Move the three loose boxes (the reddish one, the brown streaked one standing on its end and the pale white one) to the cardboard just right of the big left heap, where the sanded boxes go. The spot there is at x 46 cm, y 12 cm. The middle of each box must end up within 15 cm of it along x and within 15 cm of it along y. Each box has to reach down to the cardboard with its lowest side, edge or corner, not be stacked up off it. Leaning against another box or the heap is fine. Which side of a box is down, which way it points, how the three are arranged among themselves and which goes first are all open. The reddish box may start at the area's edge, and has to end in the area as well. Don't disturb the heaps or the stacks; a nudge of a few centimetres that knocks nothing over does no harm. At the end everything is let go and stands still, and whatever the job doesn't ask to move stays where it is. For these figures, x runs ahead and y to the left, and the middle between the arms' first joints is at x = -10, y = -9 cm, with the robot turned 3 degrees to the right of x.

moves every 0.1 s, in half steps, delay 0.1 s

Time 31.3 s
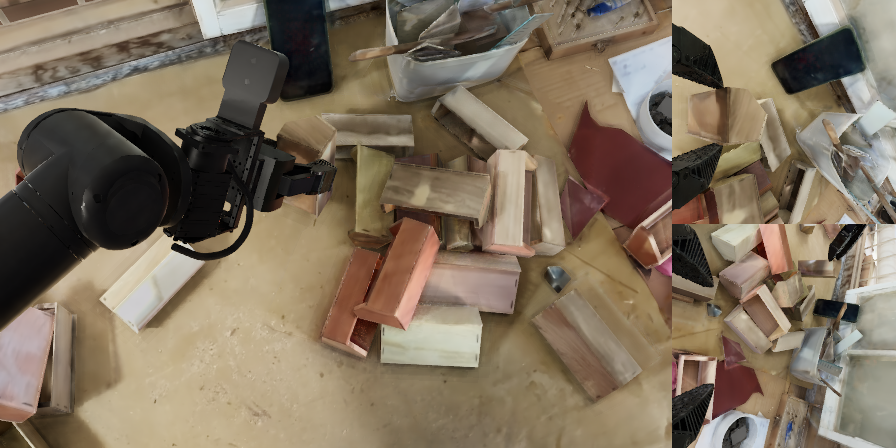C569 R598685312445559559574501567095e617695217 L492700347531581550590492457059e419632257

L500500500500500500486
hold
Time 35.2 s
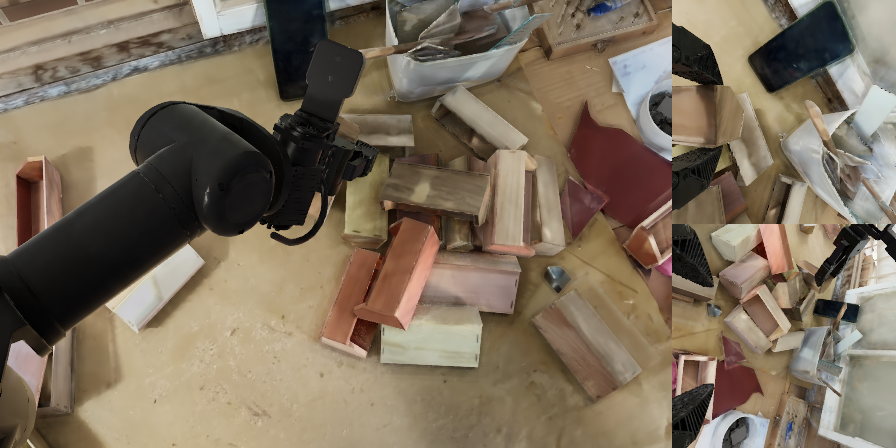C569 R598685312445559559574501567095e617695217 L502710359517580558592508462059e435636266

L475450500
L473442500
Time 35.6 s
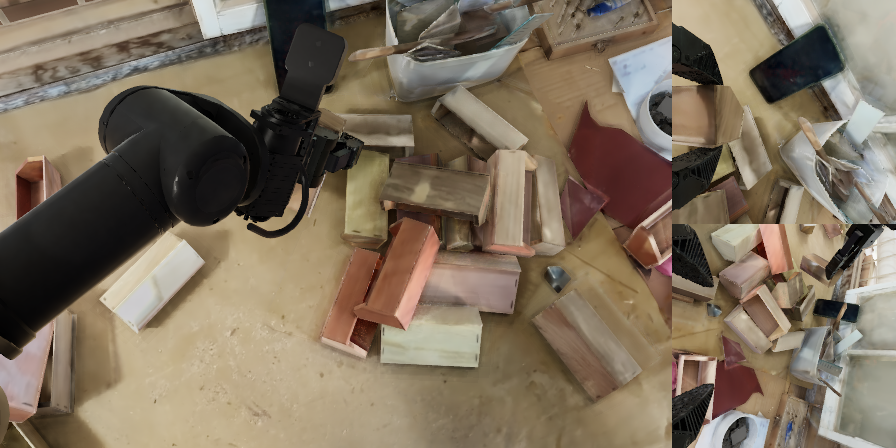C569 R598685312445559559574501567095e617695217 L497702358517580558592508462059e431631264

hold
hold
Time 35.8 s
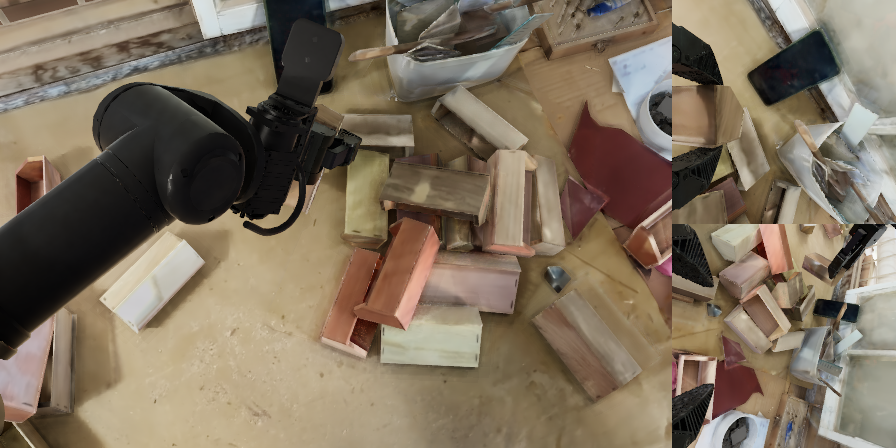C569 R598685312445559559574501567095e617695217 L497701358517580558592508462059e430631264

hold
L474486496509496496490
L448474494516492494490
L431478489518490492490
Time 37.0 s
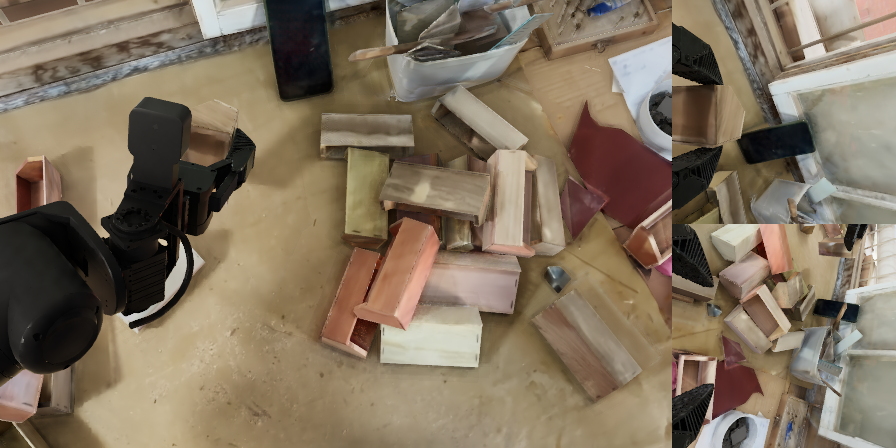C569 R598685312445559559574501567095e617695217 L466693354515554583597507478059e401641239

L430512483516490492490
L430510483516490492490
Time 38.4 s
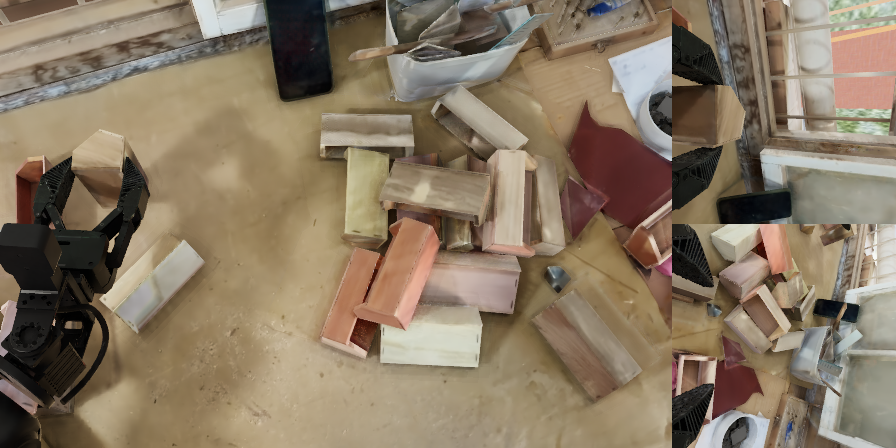C569 R598685312445559559574501567095e617695217 L433701349506522597600498494059e392655214

L496518499502498500490
L496516499
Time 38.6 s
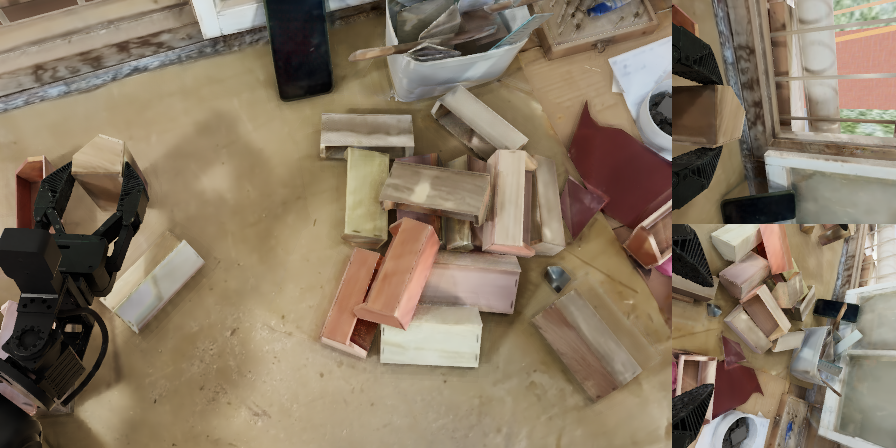C569 R598685312445559559574501567095e617695217 L432703349506522597600498494059e392656214

L497520497
L494518499
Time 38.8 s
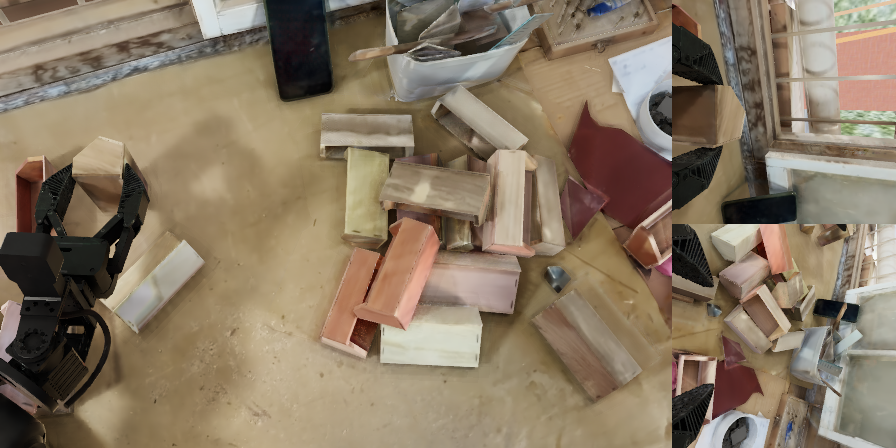C569 R598685312445559559574501567095e617695217 L432704348506521598600498495059e392657214

L500512500
L502506500
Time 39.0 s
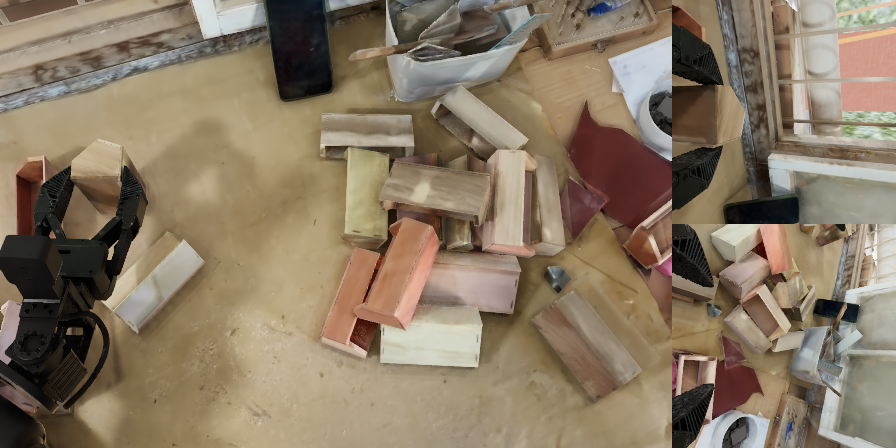C569 R598685312445559559574501567095e617695217 L431705348505521598600498495059e392658214

hold
hold
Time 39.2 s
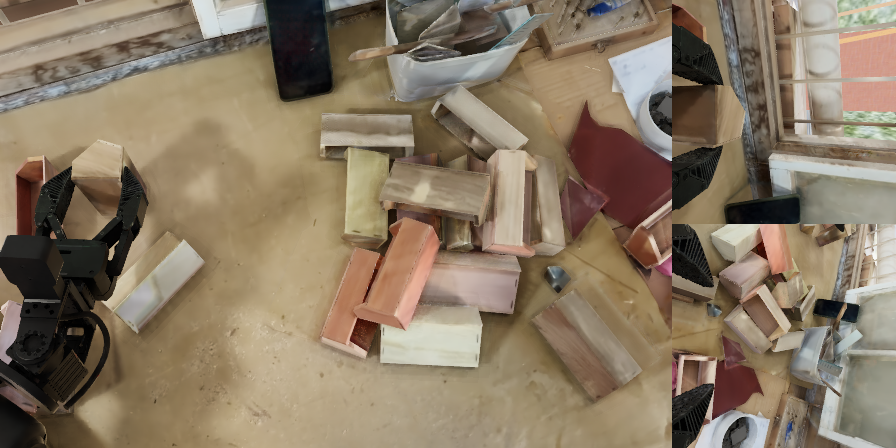C569 R598685312445559559574501567095e617695217 L431706348505521598600498495059e392658214

hold
L500502498502500499526
L500500498502500499526
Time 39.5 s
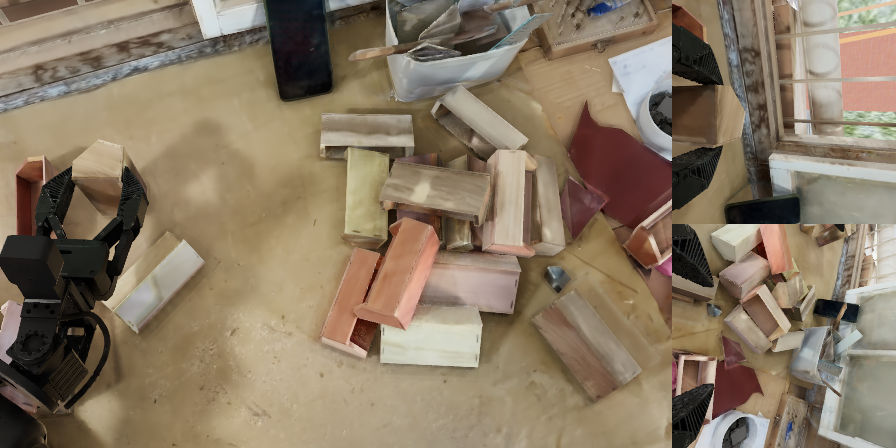C569 R598685312445559559574501567095e617695217 L431706348506521598600498495060e392658214

L501504496498500500523
L501500496500500500510
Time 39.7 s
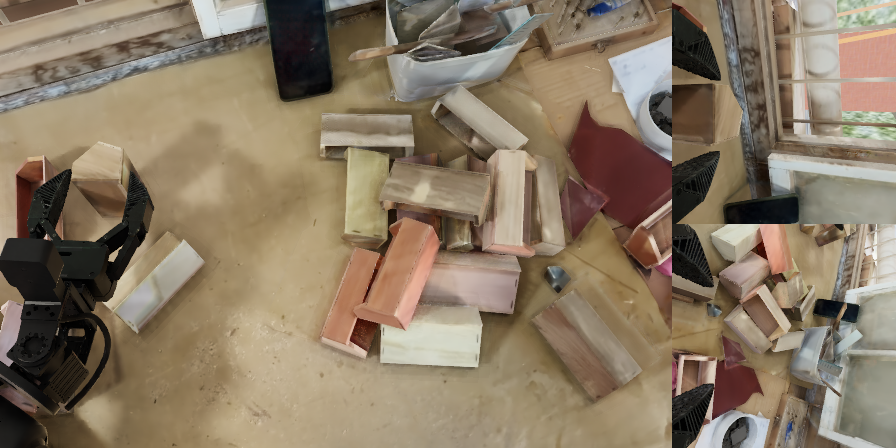C569 R598685312445559559574501567095e617695217 L431706348506520598600498495075e392658214

L497488470
L493486443
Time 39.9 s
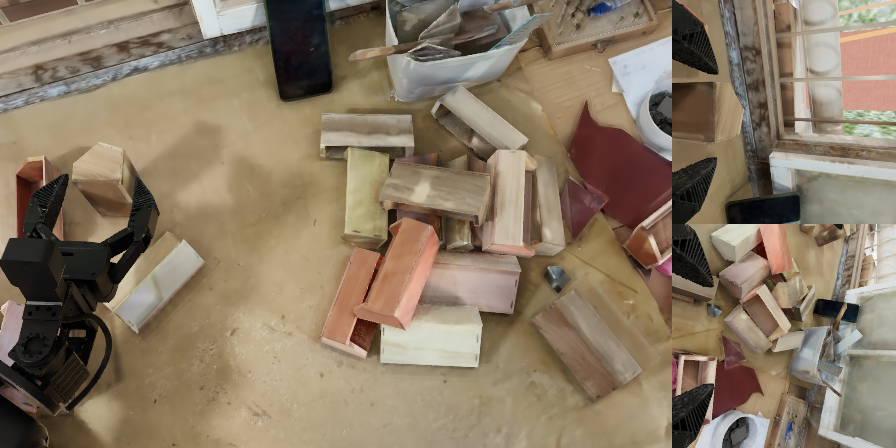C569 R598685312445559559574501567095e617695217 L432706347506521598600498494085e392658213

L490488432
L494488433
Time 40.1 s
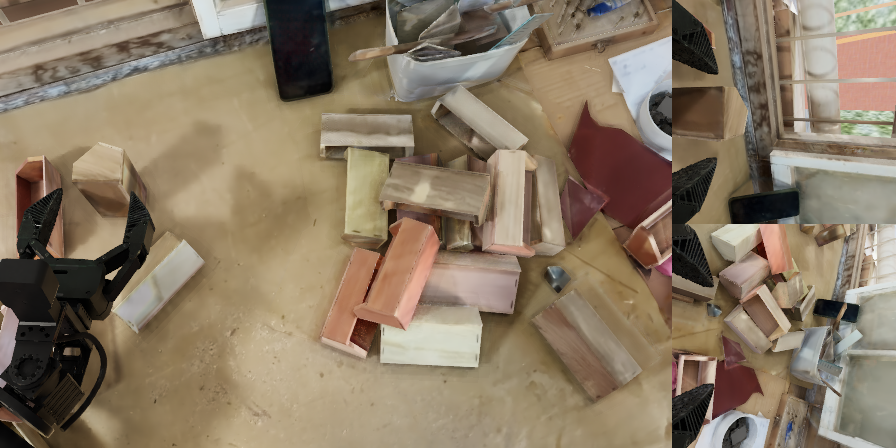C569 R598685312445559559574501567095e617695217 L431704341506521598600498494085e391656208

L494486433
L494486431
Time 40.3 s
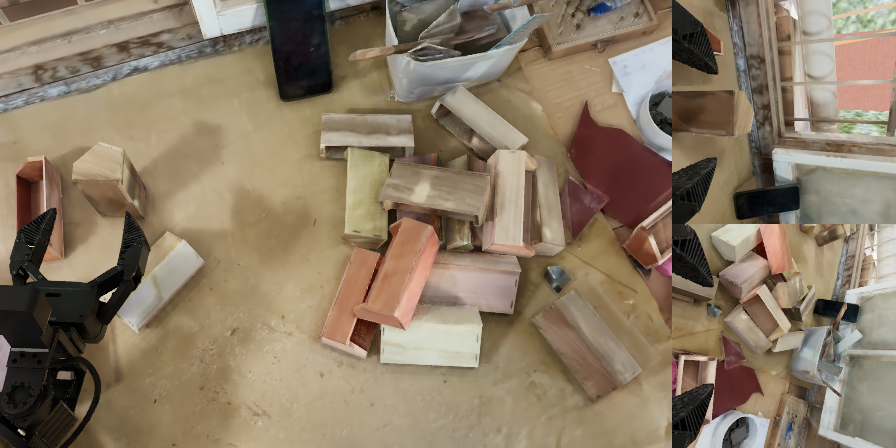C569 R598685312445559559574501567095e617695217 L431703334506521598600498494085e389654202

L494486431
L494486431
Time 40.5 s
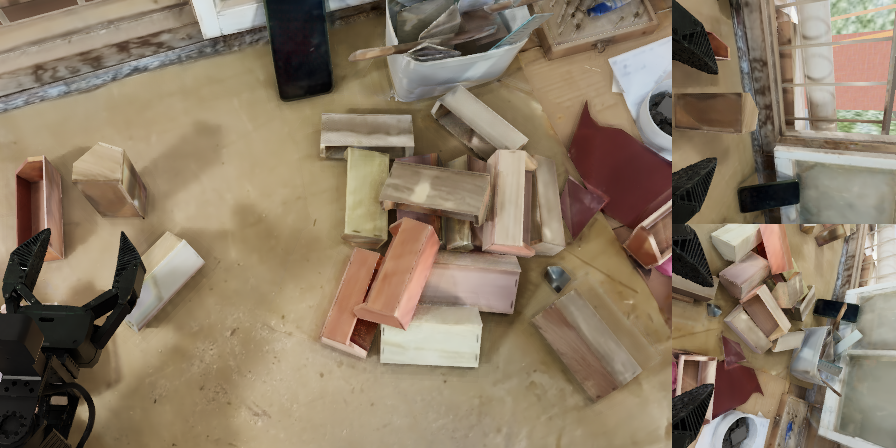C569 R598685312445559559574501567095e617695217 L431701327506520598600498494085e389652196

L494486433
L494486433
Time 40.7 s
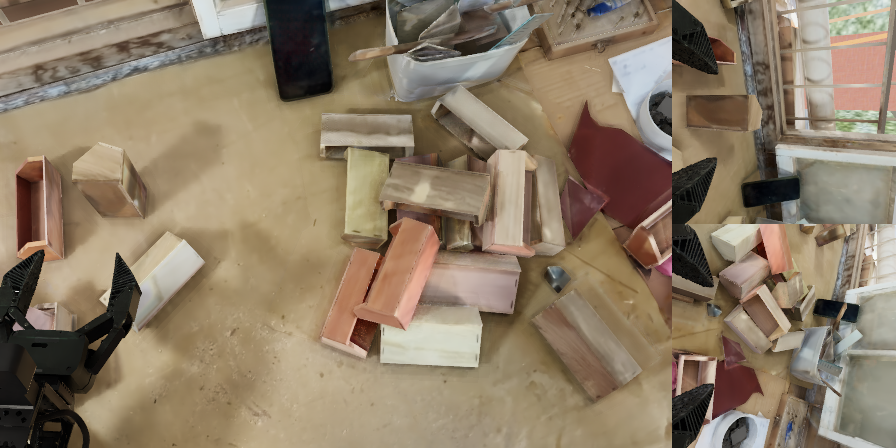C569 R598685312445559559574501567095e617695217 L430700320506520598600498494085e389650189

L497488437
L497490446
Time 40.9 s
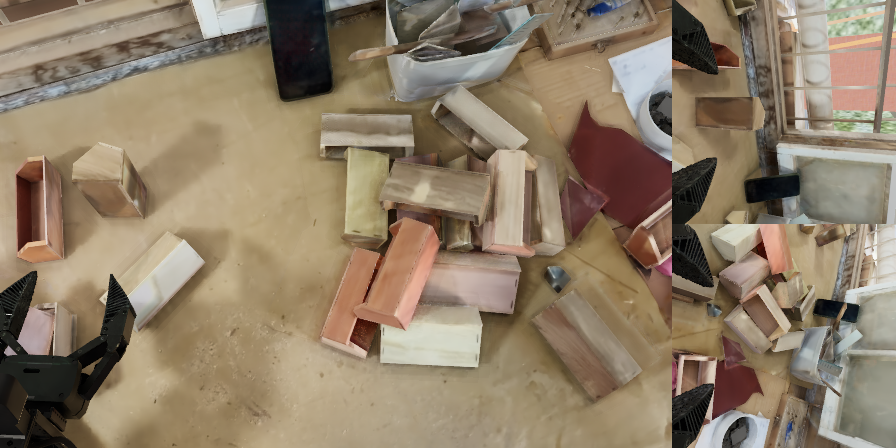C569 R598685312445559559574501567095e617695217 L430698314506520598600498494085e389647183

L498492456
L498496475
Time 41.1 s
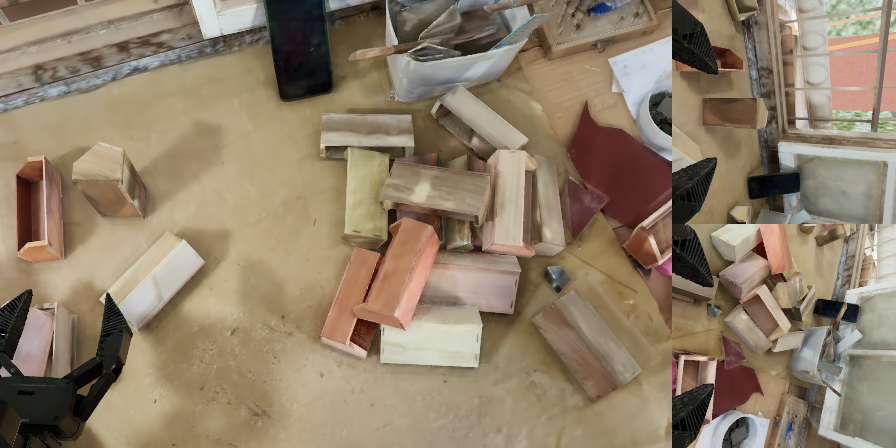C569 R598685312445559559574501567095e617695217 L429698310506521598600498494085e390645179

L498496481
L499494479
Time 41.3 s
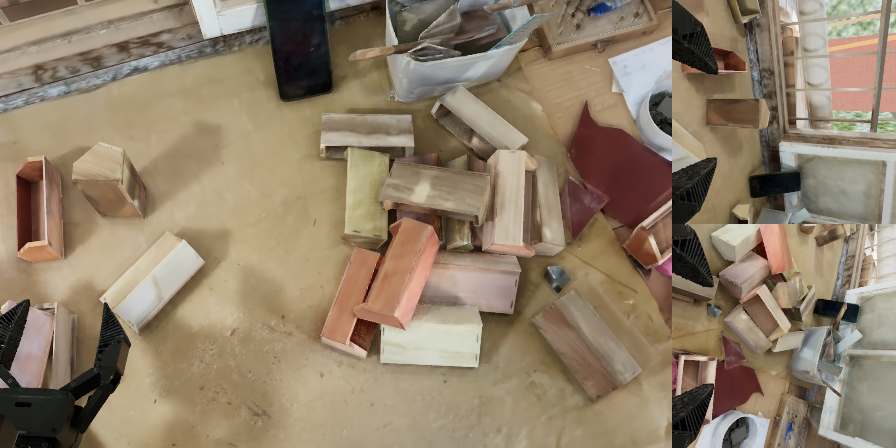C569 R598685312445559559574501567095e617695217 L429697307506521598600498495085e390644176

L497494479
L498496481
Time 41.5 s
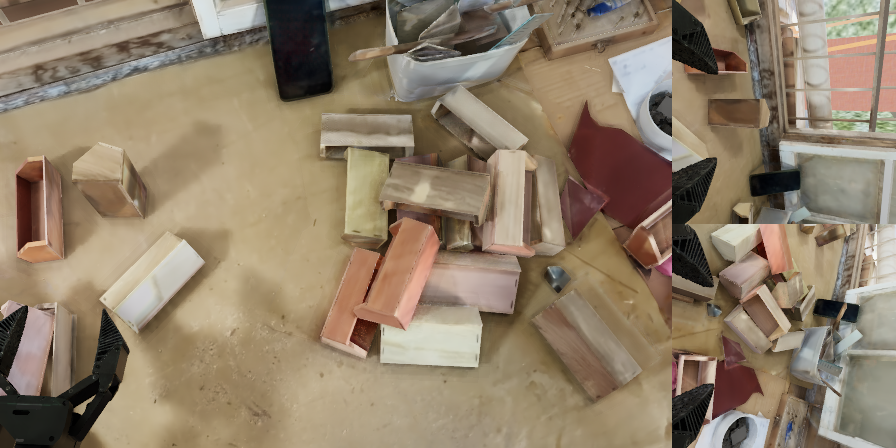C569 R598685312445559559574501567095e617695217 L429697305506521598600498495085e391643174

L498494483
L498496483
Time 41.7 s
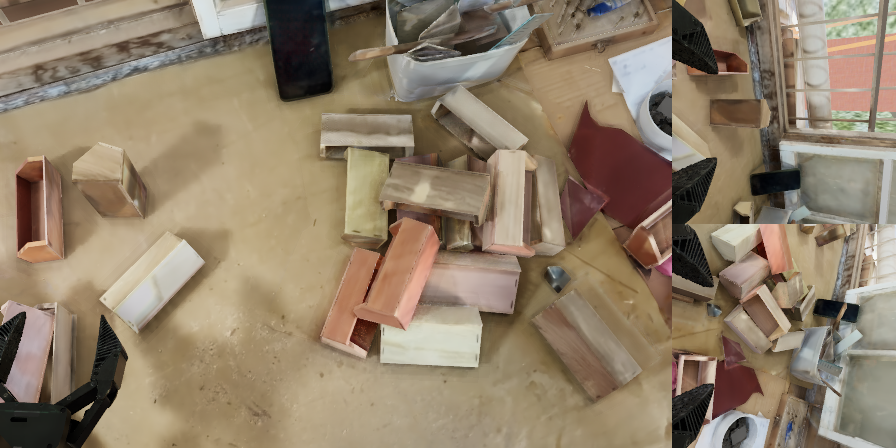C569 R598685312445559559574501567095e617695217 L429697303506521598600498495085e391643173

L498494483
L499496485
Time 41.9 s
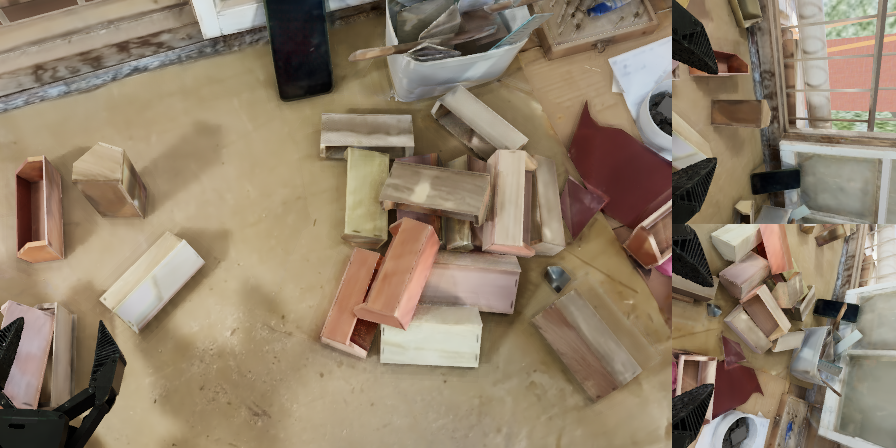C569 R598685312445559559574501567095e617695217 L429696301506521598600498495085e392642171

L500496492
L499498496
